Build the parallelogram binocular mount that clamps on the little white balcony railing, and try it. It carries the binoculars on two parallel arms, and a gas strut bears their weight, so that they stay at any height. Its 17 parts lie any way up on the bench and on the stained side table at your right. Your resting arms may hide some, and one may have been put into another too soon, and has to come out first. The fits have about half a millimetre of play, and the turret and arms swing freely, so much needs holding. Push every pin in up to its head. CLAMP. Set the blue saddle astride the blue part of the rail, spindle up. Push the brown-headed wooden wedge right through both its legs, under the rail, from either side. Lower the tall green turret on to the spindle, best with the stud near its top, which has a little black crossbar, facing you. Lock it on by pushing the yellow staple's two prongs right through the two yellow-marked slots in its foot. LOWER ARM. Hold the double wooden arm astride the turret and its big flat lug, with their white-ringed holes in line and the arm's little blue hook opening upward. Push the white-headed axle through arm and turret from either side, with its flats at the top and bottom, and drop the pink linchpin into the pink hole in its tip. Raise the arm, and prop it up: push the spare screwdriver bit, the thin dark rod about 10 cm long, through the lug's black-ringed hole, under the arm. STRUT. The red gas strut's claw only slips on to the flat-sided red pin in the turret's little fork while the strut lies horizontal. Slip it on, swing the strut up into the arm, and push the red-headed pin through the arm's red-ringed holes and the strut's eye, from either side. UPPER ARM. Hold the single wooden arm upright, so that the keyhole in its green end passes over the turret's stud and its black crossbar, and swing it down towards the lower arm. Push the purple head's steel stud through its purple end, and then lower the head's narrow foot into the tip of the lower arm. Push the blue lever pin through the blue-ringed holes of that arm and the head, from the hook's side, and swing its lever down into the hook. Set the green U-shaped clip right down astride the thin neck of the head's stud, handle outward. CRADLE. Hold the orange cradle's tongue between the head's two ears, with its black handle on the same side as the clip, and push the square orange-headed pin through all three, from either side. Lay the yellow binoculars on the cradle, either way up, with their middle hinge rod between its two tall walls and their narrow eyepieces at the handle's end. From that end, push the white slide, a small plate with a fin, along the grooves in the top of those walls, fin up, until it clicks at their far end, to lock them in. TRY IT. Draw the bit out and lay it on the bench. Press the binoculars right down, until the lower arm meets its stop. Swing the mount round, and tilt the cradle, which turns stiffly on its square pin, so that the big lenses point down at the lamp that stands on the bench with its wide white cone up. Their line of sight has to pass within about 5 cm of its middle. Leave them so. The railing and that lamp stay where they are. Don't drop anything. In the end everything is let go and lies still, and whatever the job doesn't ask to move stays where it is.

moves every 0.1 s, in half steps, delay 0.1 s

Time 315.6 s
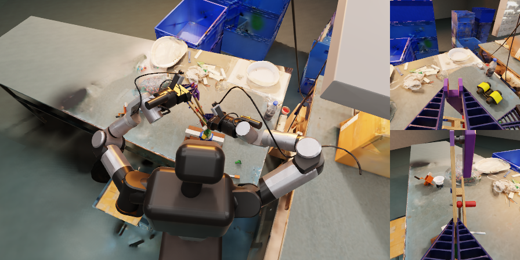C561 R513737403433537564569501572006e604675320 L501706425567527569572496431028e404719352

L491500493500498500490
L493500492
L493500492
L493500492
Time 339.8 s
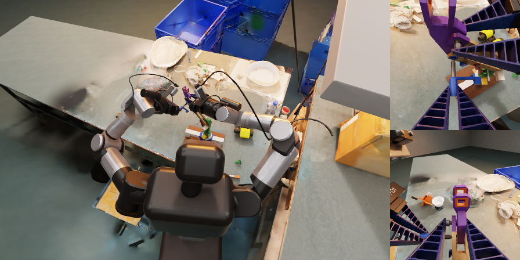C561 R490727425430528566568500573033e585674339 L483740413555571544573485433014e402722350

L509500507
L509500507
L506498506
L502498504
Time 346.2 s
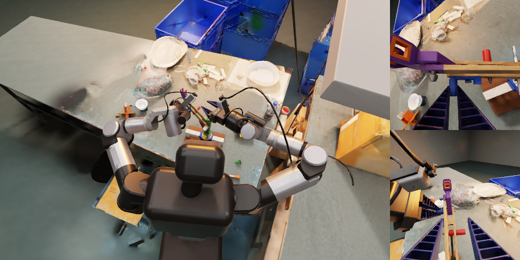C561 R513719408427515567568500573043e610685317 L487739417518565574573542446014e416712359

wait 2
L498502500500500502520
L498502500500500502520
L498502500500500500514
hold
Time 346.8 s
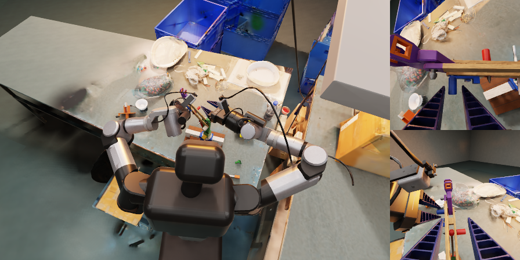C561 R513719408427515567568500573043e610685317 L486739416517565574573542446031e416712359

hold
hold
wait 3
L494476472
L488454447
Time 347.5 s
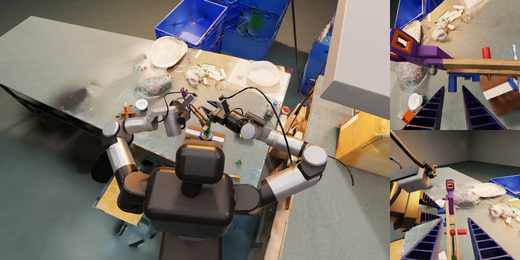C561 R513719408427515567568500573043e610685317 L486739415517565574573542446032e415711359

L500466436500510496500
L510496433497516492500e457468479
L507508455496512494500e463464480
L512522467498514494500
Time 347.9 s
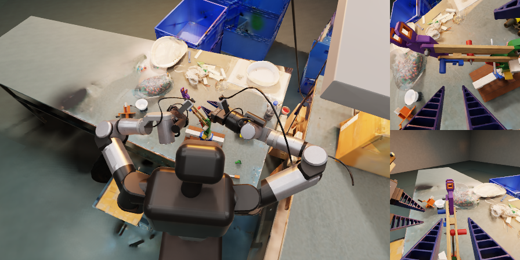C561 R513719408427515567568500573043e610685317 L486735403524566571571538441032e410707357

L519542459495520488500
L519550455491520489500
L519548457491520489500
L521550455493522488500
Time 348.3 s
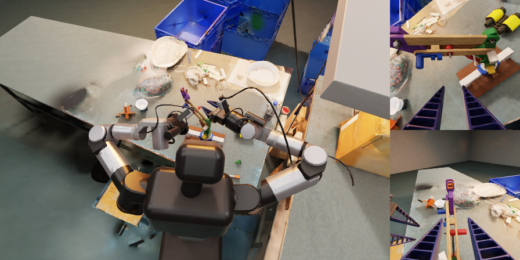C561 R513719408427515567568500573043e610685317 L490743395539566564565530430032e403710352

L519550455493520488500
L527548458493518488500
L536548462493518490500
L537548459491518491500
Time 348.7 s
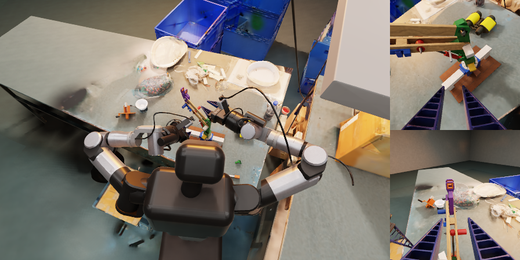C561 R513719408427515567568500573043e610685317 L496752386553564555556522420032e397717347

L546544465493514492500
L554542470496512494500
L556540472496510494500
L533528484496506498500
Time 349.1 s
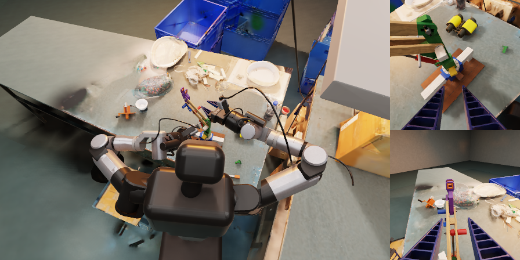C561 R513719408427515567568500573043e610685317 L506760380562563547548517414032e400726347

L535528484496506498500
L551532481496508494500
L558540472494510494500
L533528484496506498500
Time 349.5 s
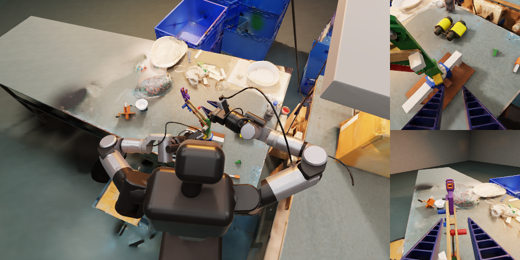C561 R513719408427515567568500573043e610685317 L516766376567562542544513411032e406733349

L535528484498506498500
L549534481498508494500
L556542472494512494500
L533528486496506498500
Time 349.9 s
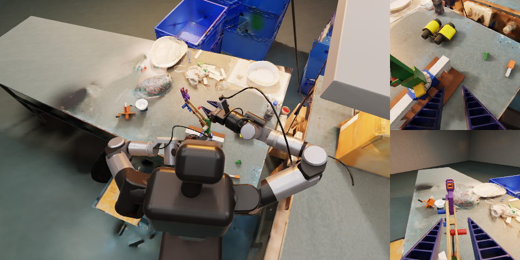C561 R513719408427515567568500573043e610685317 L525772371571560536539510408032e412740349

L535528486498506498500e527534490
L549534479498508496500e535542488
L556542472494508494500
L535528484496506496500
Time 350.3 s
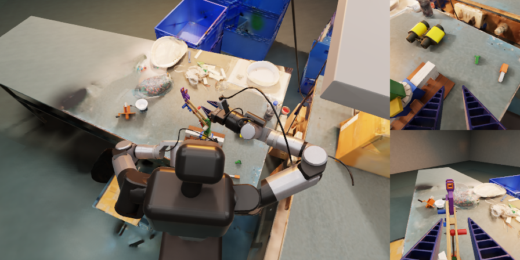C561 R513719408427515567568500573043e610685317 L534778367575558531534507406032e418746348

L533530486498506498500
L547534481498508496500
L552540475496510496500
L535528486496506498500
